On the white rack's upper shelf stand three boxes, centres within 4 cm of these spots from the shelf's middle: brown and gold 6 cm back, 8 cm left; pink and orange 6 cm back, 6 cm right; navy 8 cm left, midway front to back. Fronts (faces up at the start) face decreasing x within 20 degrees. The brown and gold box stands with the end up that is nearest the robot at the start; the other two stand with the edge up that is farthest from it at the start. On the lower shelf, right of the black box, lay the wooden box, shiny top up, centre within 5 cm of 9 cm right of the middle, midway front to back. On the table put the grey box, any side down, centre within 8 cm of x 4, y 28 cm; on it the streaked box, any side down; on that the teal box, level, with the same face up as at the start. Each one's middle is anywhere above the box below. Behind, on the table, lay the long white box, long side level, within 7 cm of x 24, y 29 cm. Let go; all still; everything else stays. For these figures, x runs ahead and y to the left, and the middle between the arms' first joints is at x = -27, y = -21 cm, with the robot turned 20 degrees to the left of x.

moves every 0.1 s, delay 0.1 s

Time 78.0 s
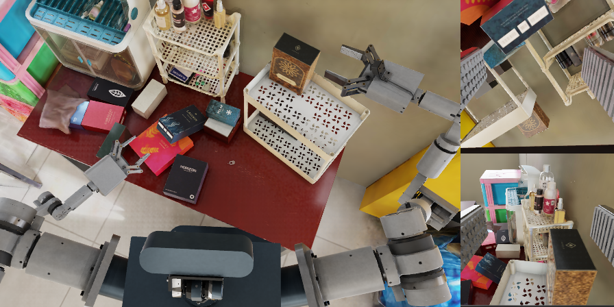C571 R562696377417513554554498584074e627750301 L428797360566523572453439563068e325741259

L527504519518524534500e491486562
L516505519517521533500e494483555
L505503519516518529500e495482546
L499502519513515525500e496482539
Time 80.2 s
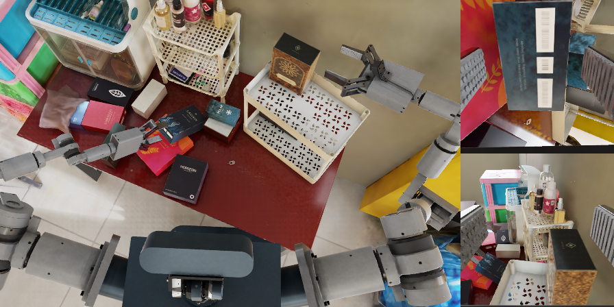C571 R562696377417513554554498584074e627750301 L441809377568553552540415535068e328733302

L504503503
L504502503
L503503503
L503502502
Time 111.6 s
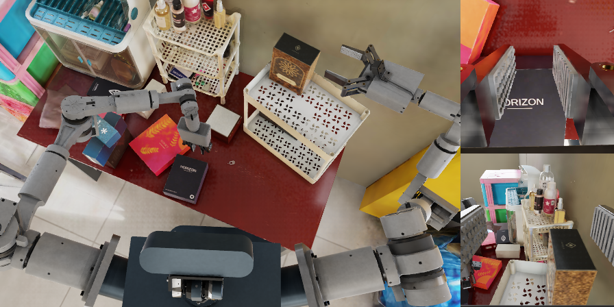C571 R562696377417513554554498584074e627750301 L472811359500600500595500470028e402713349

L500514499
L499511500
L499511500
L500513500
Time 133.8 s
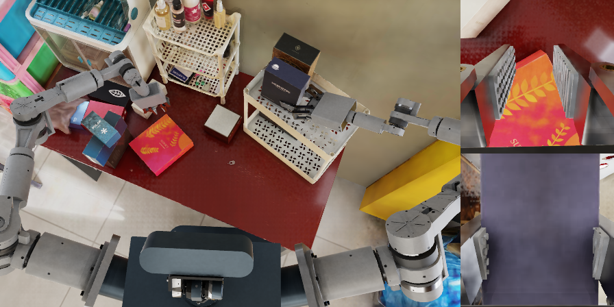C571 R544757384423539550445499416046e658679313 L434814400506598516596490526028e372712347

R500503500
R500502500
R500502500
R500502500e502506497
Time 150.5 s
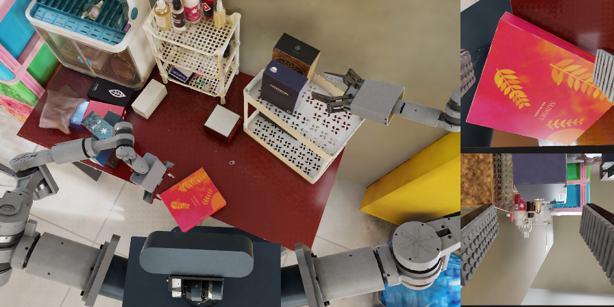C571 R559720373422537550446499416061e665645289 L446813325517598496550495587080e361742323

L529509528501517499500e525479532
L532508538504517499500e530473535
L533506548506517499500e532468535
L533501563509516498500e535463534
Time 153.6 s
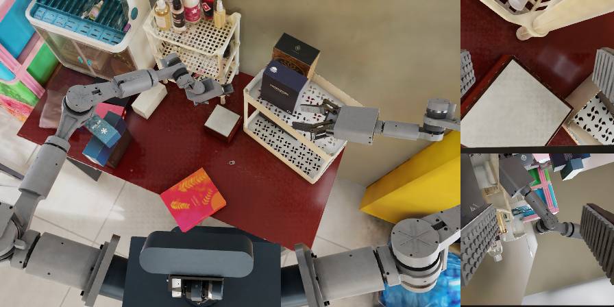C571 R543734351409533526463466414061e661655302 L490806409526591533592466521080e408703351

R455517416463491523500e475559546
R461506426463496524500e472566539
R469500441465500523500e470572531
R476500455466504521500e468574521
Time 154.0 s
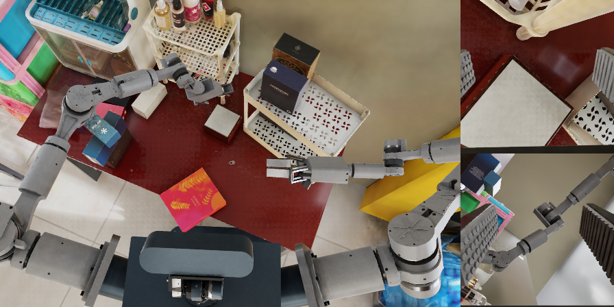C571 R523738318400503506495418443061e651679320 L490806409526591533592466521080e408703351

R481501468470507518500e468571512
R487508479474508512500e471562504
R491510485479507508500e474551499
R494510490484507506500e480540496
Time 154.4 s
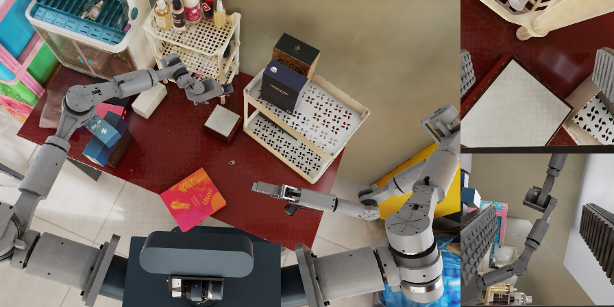C571 R516739307404482520514403481061e639707326 L490806409526591533592466521080e408703351

R497507494491504503500e487525496
R499503496497501501500e495508499
hold
hold
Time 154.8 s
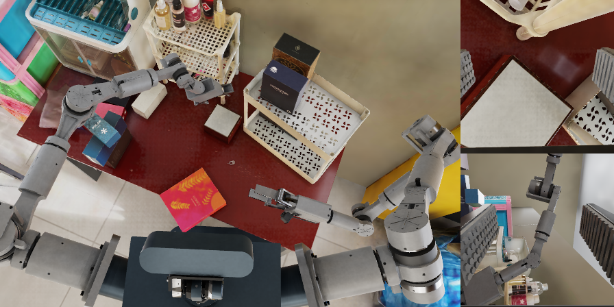C571 R515742305406480527518402491061e634716325 L490806409526591533592466521080e408703351

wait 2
R496509499500500499500e497506498
R485533497500501496500e491524491
R471561494499503493500e484545480
R460582490497505490500e477561467
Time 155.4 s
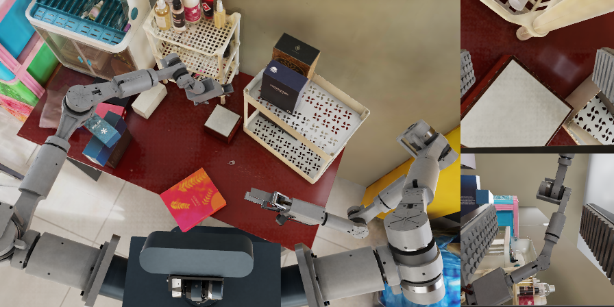C571 R510752305405485529513401491061e631724322 L490806409526591533592466521080e408703351

R455592487496507488500e472566455
R452597484494508487500e468566444
R455591483492509487500e467557440
R463580482490510488500e468546441
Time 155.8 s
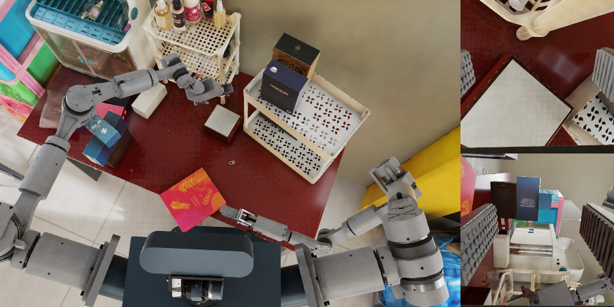C571 R491792300408505539493400497061e619749304 L490806409526591533592466521080e408703351

R472561483491508491500e473531452
R484537489494505494500e484518469
R495513494497501498500e495506488
R499502499
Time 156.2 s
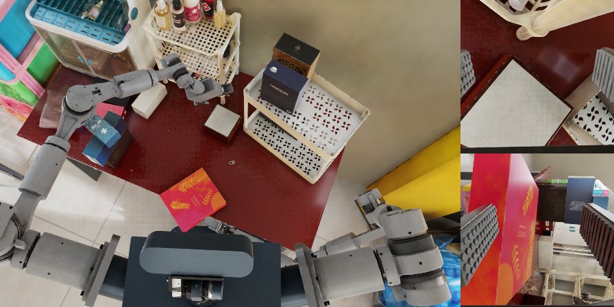C571 R480814295413520546482402510061e609762287 L490806409526591533592466521080e408703351

hold
hold
hold
R498506501500500500505
R496511503500500500505
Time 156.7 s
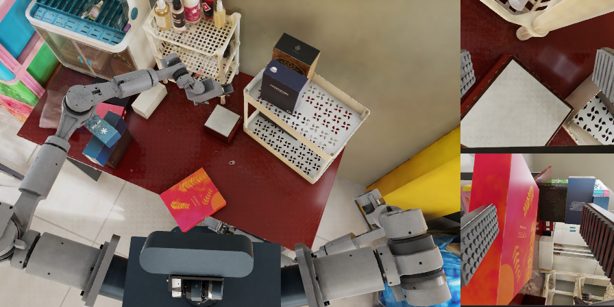C571 R481815295413521545482402510062e608762287 L490806409526591533592466521080e408703351

R496513503
R496513503
R495513503
R495513503
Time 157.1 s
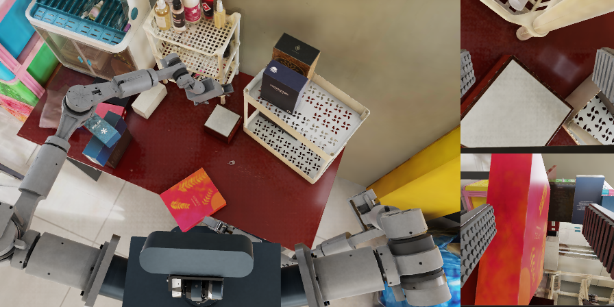C571 R479821297413521546482402510064e605763287 L490806409526591533592466521080e408703351

R497507501
R495505502
R492507504
R490509505
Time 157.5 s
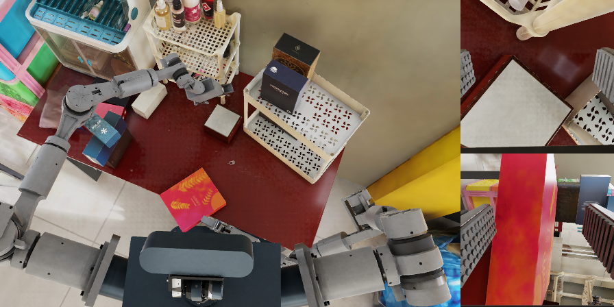C571 R477824298414521546482402510064e601763286 L490806409526591533592466521080e408703351

R490508504
R491507504
R492507504
R493506503
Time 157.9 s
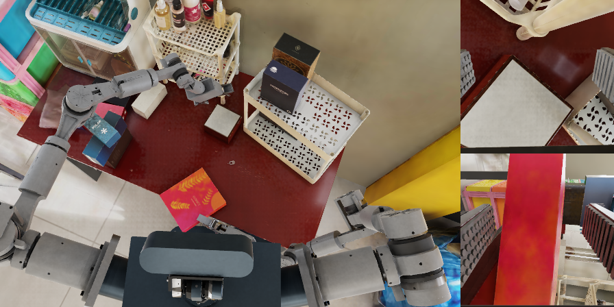C571 R474828300413521546482402510064e596764286 L490806409526591533592466521080e408703351

R493503503
R493501503e496502495
R493501503e497502494
R495502503
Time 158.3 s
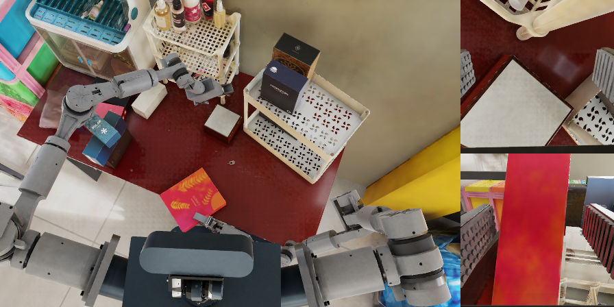C571 R471829302413520545482402509064e593764286 L490806409526591533592466521080e408703351

R495502502
R495501502
R495500502
R496501502
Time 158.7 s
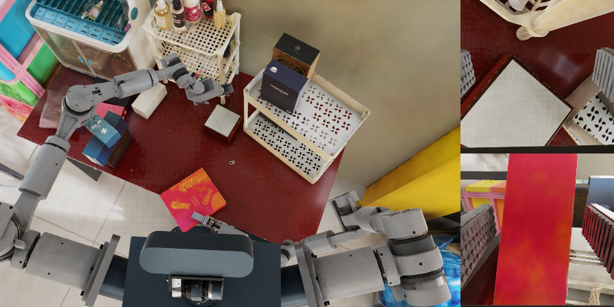C571 R469830302413521546482402510064e592765285 L490806409526591533592466521080e408703351

R496501502
R496500502
R497500501
R498501501e500502494
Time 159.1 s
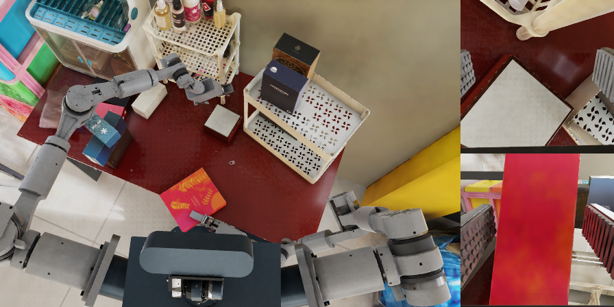C571 R467830303413521546482402510064e590765286 L490806409526591533592466521080e408703351

R498501501e500502494
R498501503
R497500501
R498500501
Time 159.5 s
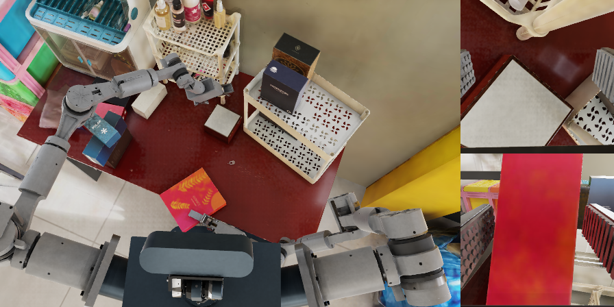C571 R466830304413521546482402509064e590765285 L490806409526591533592466521080e408703351

R498500501
R498501501
R498501501
R498500501
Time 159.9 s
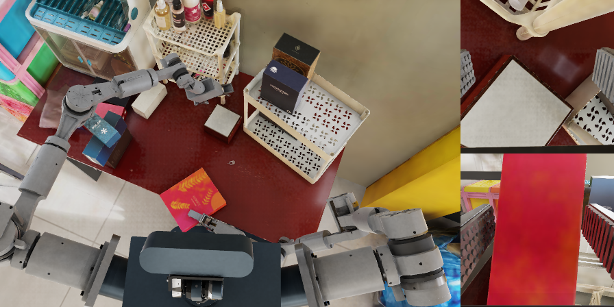C571 R466831304413521546482402510064e589765285 L490806409526591533592466521080e408703351

R498500501
R497500501e500502494
R498500500e501502493
R501501502
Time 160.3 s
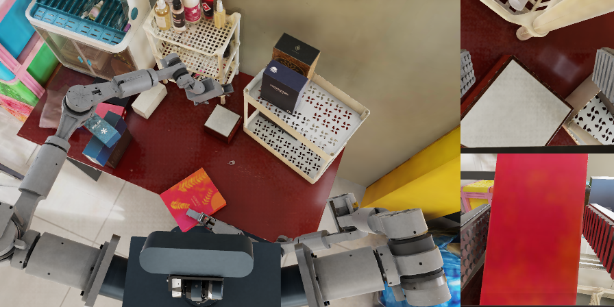C571 R464831305413520546482402509064e589765284 L490806409526591533592466521080e408703351

hold
hold
hold
R500500500501500500460
R500500500501500500460
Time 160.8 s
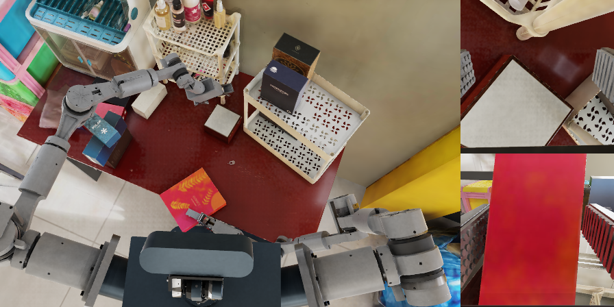C571 R464831305413520546482402509060e589766283 L490806409526591533592466521080e408703351

R500500500500500500460
R500501500500500500460
R500501500500500500460
R500501500500500499460
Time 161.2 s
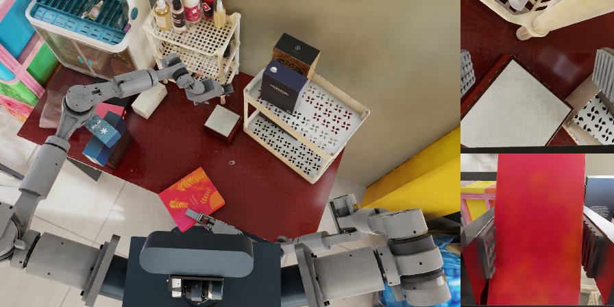C571 R464829305413519546484402509043e588766283 L490806409526591533592466521080e408703351

R501501500500500499460
hold
R501502500
R501502500
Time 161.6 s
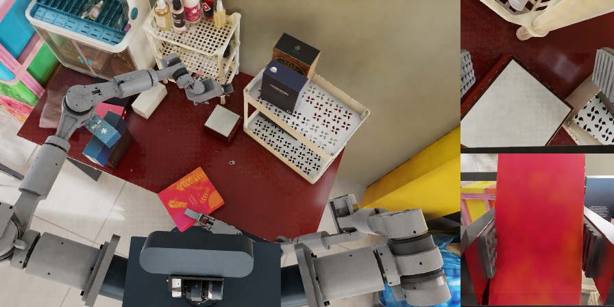C571 R463828305413519546484402510041e589766283 L490806409526591533592466521080e408703351

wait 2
R501502500
R500478497
R500454495
R512448498502498501462
R526454503504497500463
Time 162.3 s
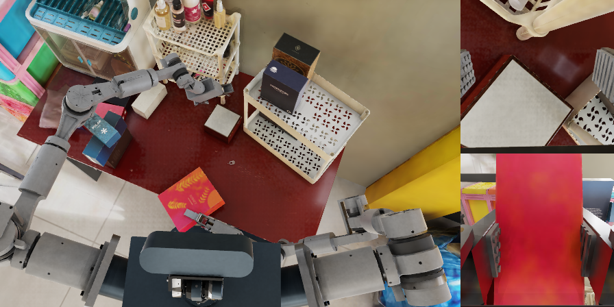C571 R465819303413522545481402510038e598764283 L490806409526591533592466521080e408703351

R535458507505496500463
R540460508506495500463
R542465510507495499490
R542462510506494500490
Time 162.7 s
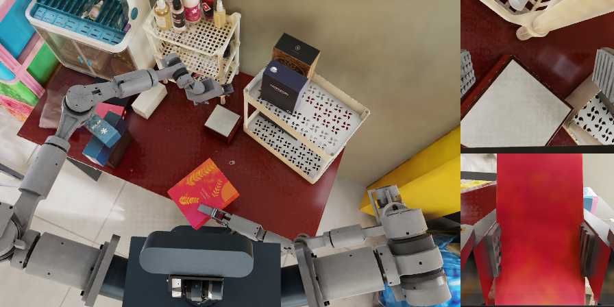C571 R479801305410518540481402503037e618757290 L490806409526591533592466521080e408703351

R542464510506494499490
R542462510507494500490
R542464510506495500490
R540462510506495499490
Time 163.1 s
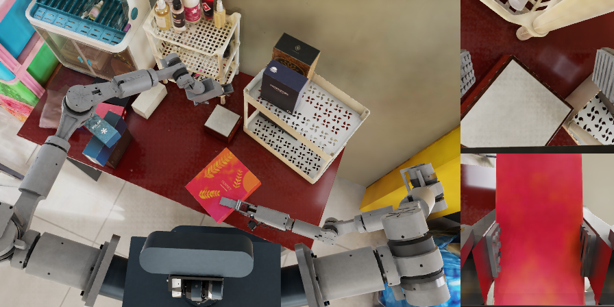C571 R497785307407516534481402494037e636740301 L490806409526591533592466521080e408703351

R541464510507495499490
R542464510507494500490
R541462510507494500490
R541461511507495499490
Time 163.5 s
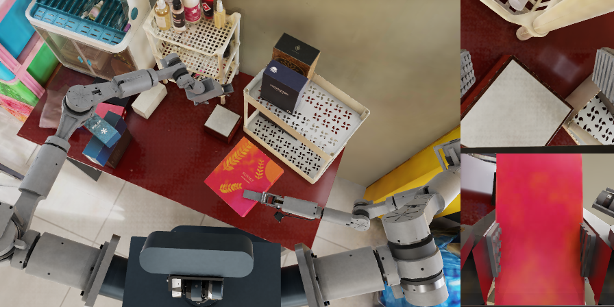C571 R514769310405513527482403485037e650717309 L490806409526591533592466521080e408703351

R541463511506495499490
R540463510507495500490
R540464510507495499490
R541462510507494499490e508429496
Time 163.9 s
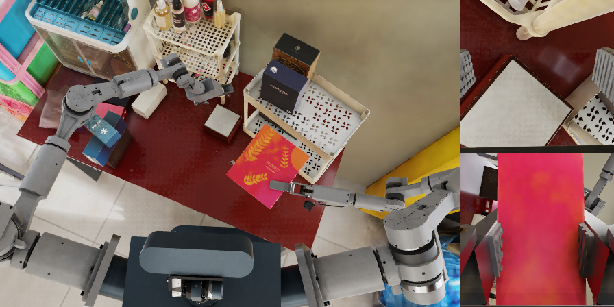C571 R532753313403512520483404477036e658688312 L490806409526591533592466521080e408703351

R541462511507494500490e505434490
R540461510507494500490
R540462510507495499490
R540463510507495499490
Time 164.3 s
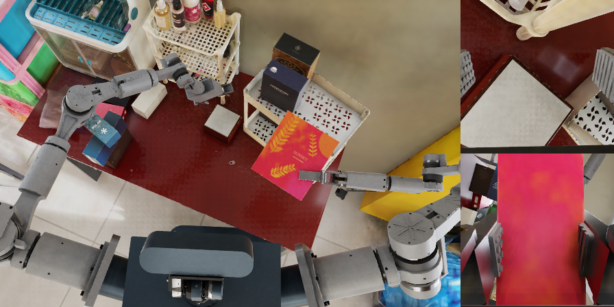C571 R549737316401511512485406468036e661662305 L490806409526591533592466521080e408703351

R541463510508495500490
R540463510508495500490
R541462510507495500490
R541461510507495500490
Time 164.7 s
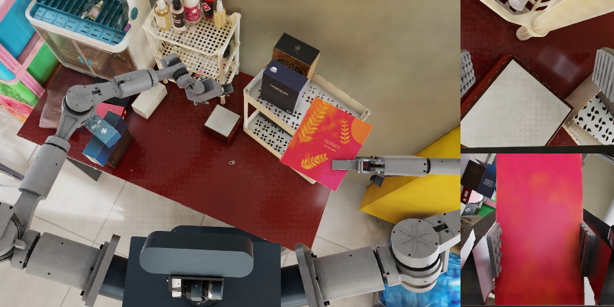C571 R567721318401511505488409460037e664646290 L490806409526591533592466521080e408703351

R523478507505497500490
R506494504503499500490
hold
hold
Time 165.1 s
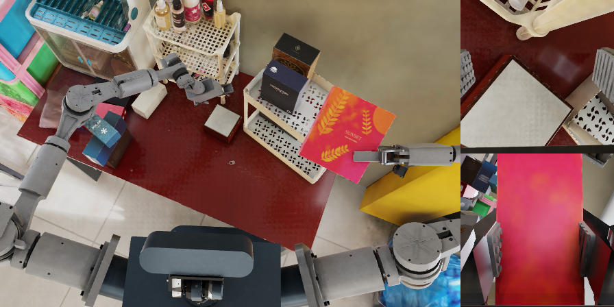C571 R575713321401511502489411455037e666642282 L490806409526591533592466521080e408703351

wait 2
R500502502503501499490e500499498
R499508511507503496490e501500497
R499515521512505493490e501500496
R500519531518506490490e501500495
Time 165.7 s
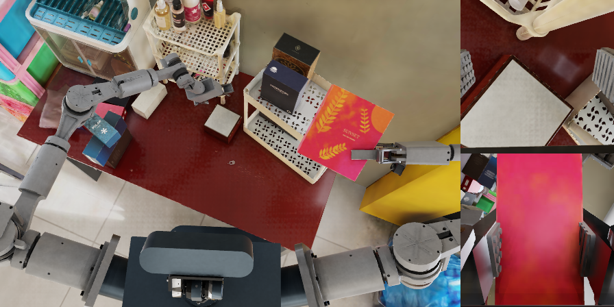C571 R575716324401515506484416449037e666642282 L490806409526591533592466521080e408703351

R502522539522507487490e502500494
R506522545525507485490e501499493
R512521550526508482490e501498493
R516517551526508481490e501497492
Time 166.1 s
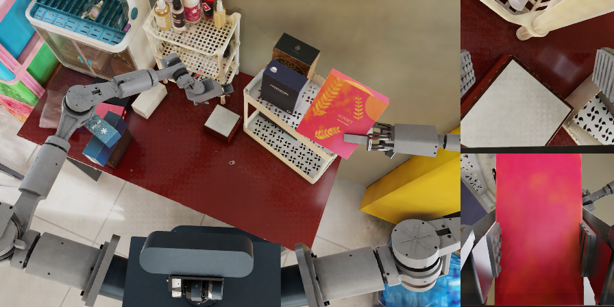C571 R578726342408532524461444427037e666641280 L490806409526591533592466521080e408703351

R519511550525506481490e500497494
R520506544522505482490e499497495
R519502538519504485490e499496496
R515499528514503488490e498496498
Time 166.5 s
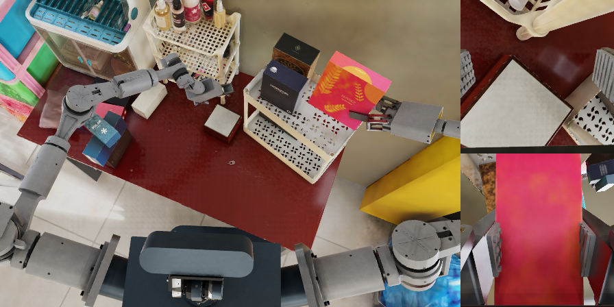C571 R587731363423545546444487418037e666640277 L490806409526591533592466521080e408703351

R510500517507503493490e498496499
R505501505502501498490e499497501
R503502500
hold
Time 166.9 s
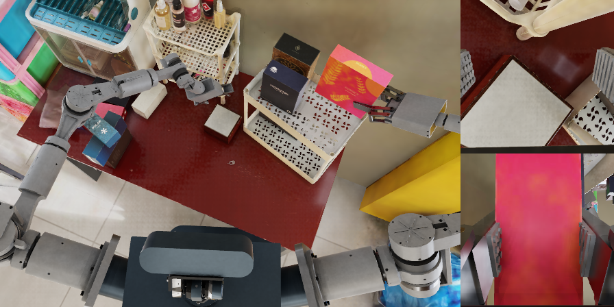C571 R590731368428547552442500419037e666640276 L490806409526591533592466521080e408703351

hold
hold
R496504503
R493509505
R491510505
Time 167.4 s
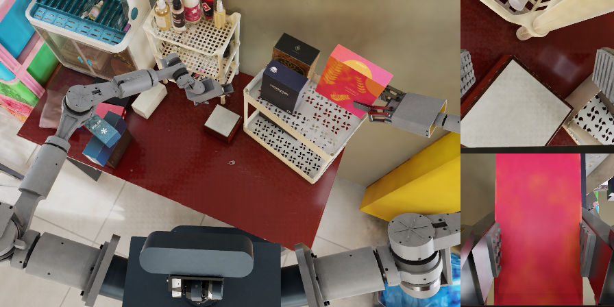C571 R590732369429547552441500419037e666640277 L490806409526591533592466521080e408703351

R491510504
R492511505
R493509504
R495510503500500501490
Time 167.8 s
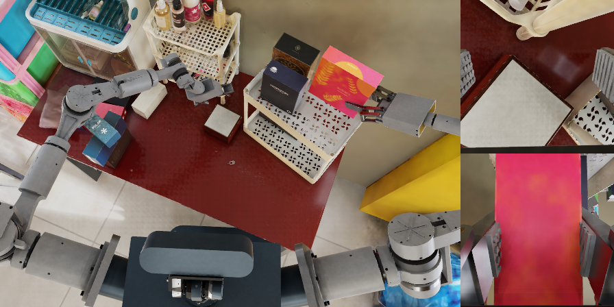C571 R586736371428547552442500419037e666644282 L490806409526591533592466521080e408703351

R496512502
R498514502
R497512501
R498511501
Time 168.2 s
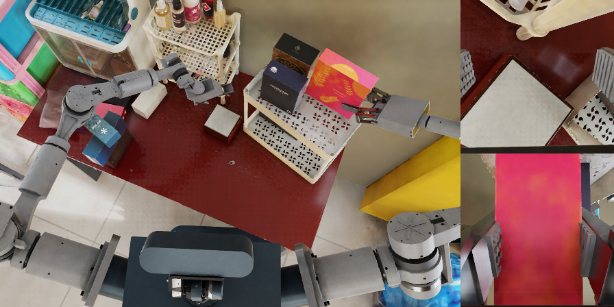C571 R585741372428546552442500419037e666647286 L490806409526591533592466521080e408703351

R498510501
R498508501
R499507500
R500507500
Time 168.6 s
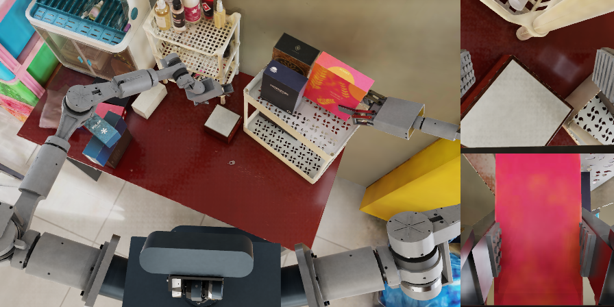C571 R584745373428546552442500419037e666649289 L490806409526591533592466521080e408703351

R500507500
R500506500
R500506500
R500505500
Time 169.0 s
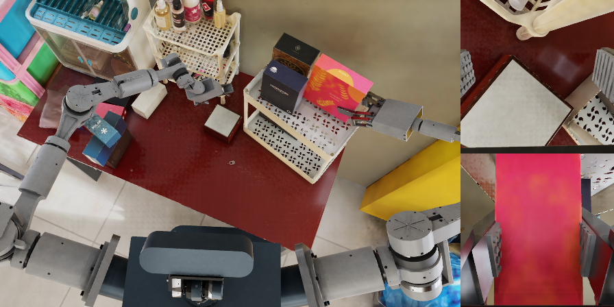C571 R584747373428546552441500419037e666651290 L490806409526591533592466521080e408703351

R500504500
R500504500
R500504500
R500504500
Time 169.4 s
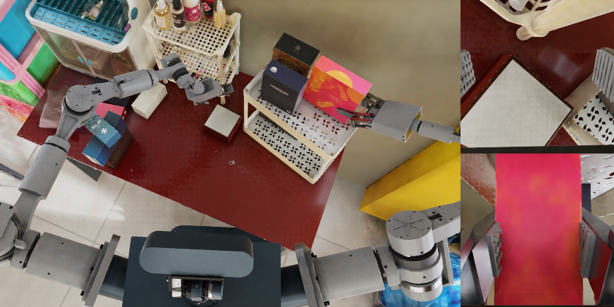C571 R584749373428546552442500419037e666652291 L490806409526591533592466521080e408703351

R499503500
R499503500
R500502500
R500502499
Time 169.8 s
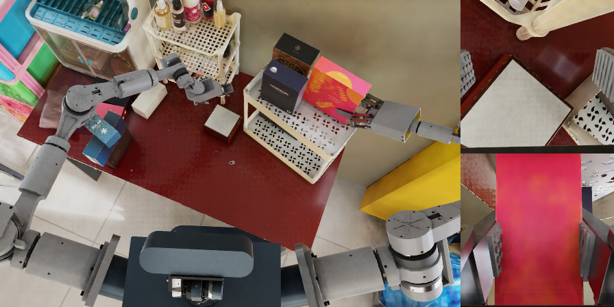C571 R584750373428546552441500419037e666653292 L490806409526591533592466521080e408703351

R500502500
R500503500
R500503500
R500503500e497499505
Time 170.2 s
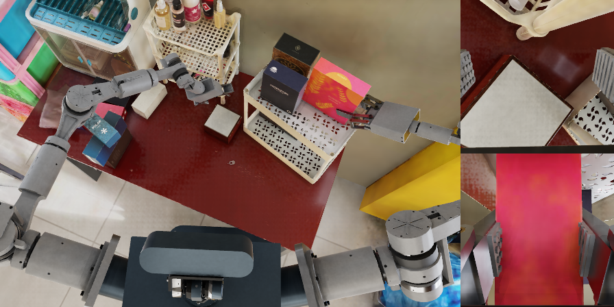C571 R584751373428546552441500419037e666654293 L490806409526591533592466521080e408703351

R500502500e497499505
R498500501
R499502500
hold
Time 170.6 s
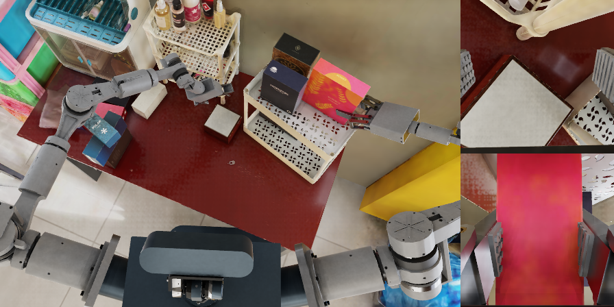C571 R584752373428546552441500419036e666653294 L490806409526591533592466521080e408703351

hold
hold
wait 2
R500501500500500501521
R500501500500500501521
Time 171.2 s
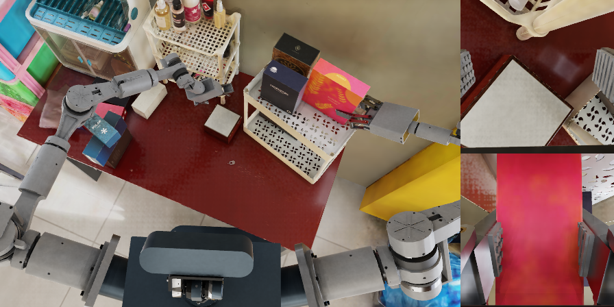C571 R584752373428546552442500419036e666654294 L490806409526591533592466521080e408703351

R500500500500500500519
R501500500500500500508
hold
hold
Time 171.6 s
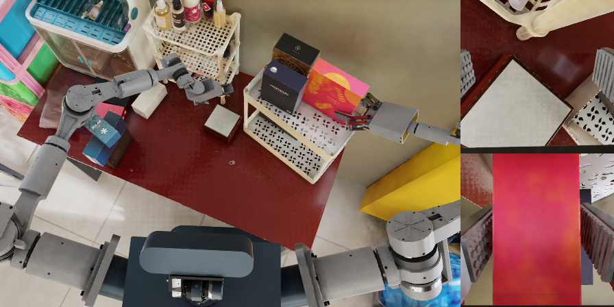C571 R584752373427545552442500419054e666653293 L490806409526591533592466521080e408703351

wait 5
R510483494
R520467487
R525461486
R524461485
R521460486
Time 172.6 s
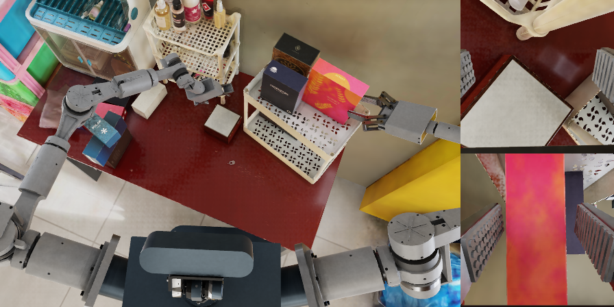C571 R591739367427545551442499418054e666644283 L490806409526591533592466521080e408703351

R518458485
R512456485
R507457485
R505455483
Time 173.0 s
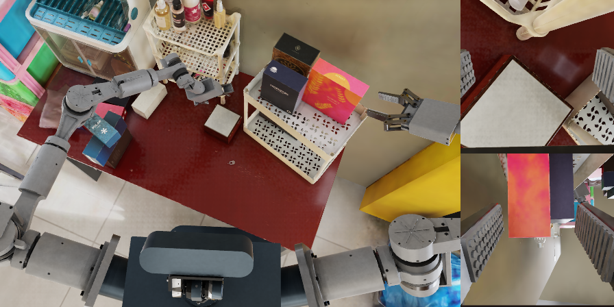C571 R597722360427545552442499419054e665634265 L490806409526591533592466521080e408703351

R506456484
R504475491
R502494498
hold
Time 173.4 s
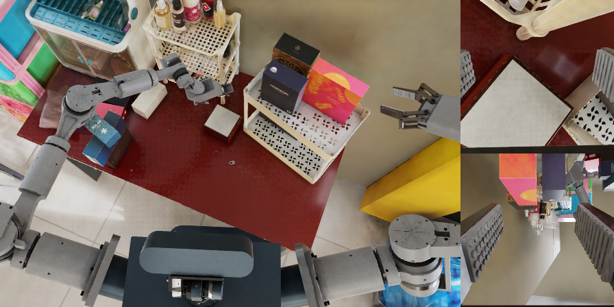C571 R598708355427544552442500419054e661628252 L490806409526591533592466521080e408703351

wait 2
L500506500
L500512501
L500514501
L500515499
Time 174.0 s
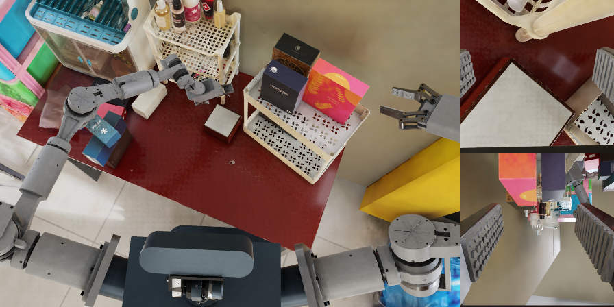C571 R598708355427544552442500419054e661628252 L490808410526591533592466521080e409705350

L501514499
L501514499
L500514500
L500515500
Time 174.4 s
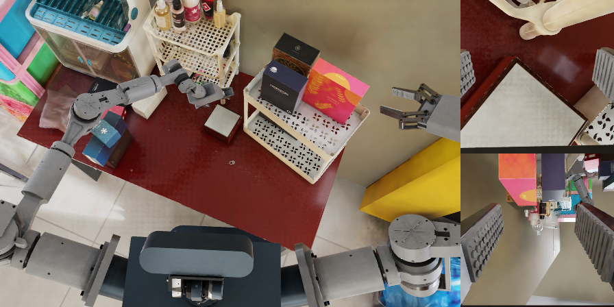C571 R598708355427544552442500419054e661628252 L490814410526591533592466521080e411709348

L500515499
L500515499
L500515499
L501515499
